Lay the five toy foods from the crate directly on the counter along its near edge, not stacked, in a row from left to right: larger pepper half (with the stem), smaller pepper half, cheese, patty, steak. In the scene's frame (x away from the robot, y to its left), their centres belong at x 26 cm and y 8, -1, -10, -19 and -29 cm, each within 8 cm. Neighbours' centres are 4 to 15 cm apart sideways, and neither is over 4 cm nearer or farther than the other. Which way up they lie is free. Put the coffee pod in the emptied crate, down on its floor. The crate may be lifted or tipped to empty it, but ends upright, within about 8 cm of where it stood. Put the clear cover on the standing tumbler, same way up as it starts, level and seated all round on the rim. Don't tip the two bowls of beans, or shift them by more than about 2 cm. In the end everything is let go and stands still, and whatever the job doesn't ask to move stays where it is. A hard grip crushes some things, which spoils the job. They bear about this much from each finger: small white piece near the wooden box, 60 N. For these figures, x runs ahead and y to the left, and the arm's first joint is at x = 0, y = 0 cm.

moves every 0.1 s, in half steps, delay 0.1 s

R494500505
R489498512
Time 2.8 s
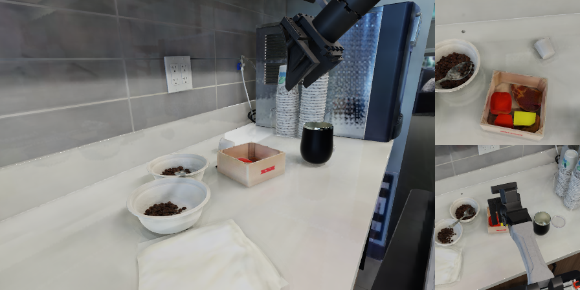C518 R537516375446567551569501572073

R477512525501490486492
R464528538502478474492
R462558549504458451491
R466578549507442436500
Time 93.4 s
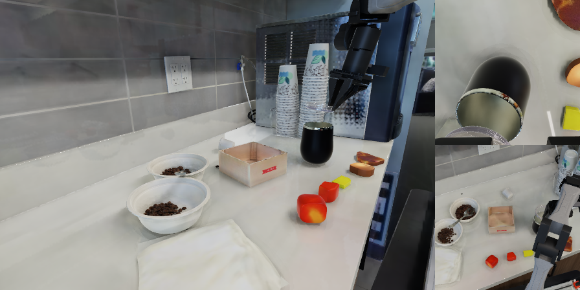C518 R570534406477597504559518421008

R496482499
R499488502
R500490503
R500492503
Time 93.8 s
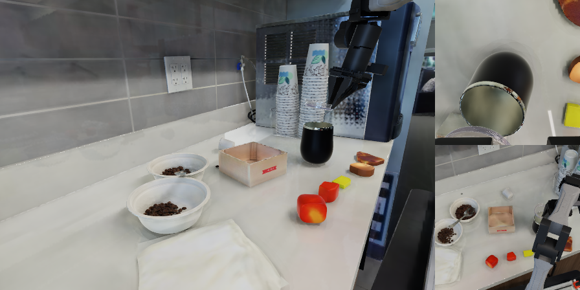C518 R569533406475597505560520423008

R499494504
R499496504
R499496504
R500498503
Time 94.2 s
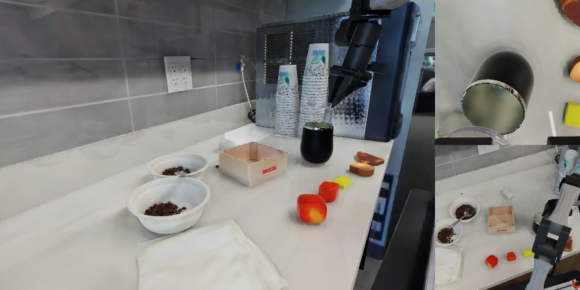C518 R569532406475597506560520423008

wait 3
R500506503
R500510503498500499493
R505524504492502497492
R508540506488502496493
R507554508485502494493
R507566508480502493493
R507568508479502492493
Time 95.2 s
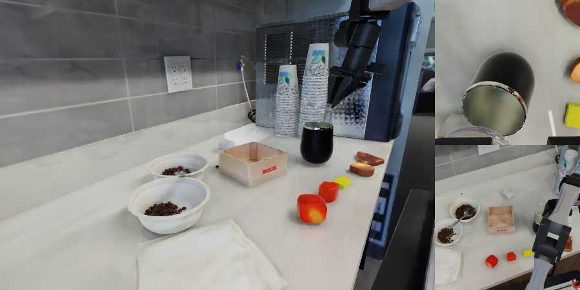C518 R569534406475597504560519423008

R506564505482502491493
R506554505486502492493
R506546502487502491493
R506542502488502493493
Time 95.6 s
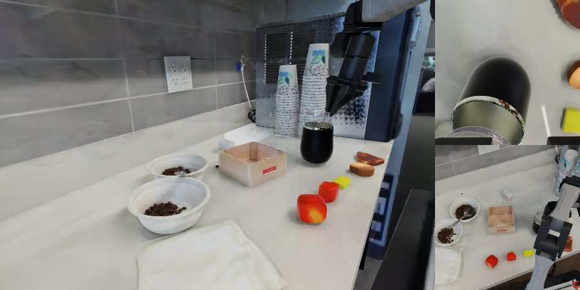C518 R569539407477597499561514422008

R508540503489502492492
R506536505490502493493
R506532505492502494493
R508532503492502494493
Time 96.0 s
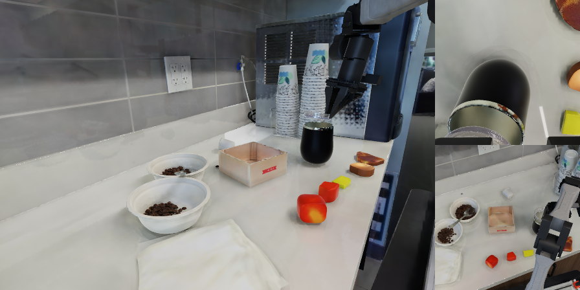C518 R569540407477597498561513422008

R506532502492502494493
R506528502492502494492
R504518501495502496493
R502508501
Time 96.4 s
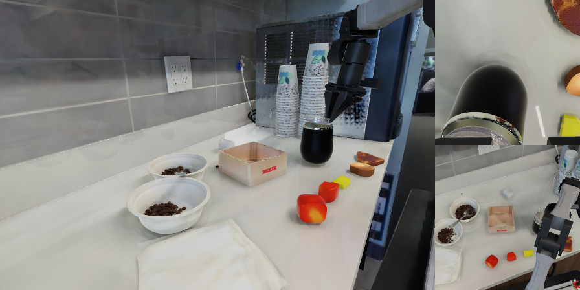C518 R570543407479598495561509421008

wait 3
R503502502
R506504505
R513504509
R518504513
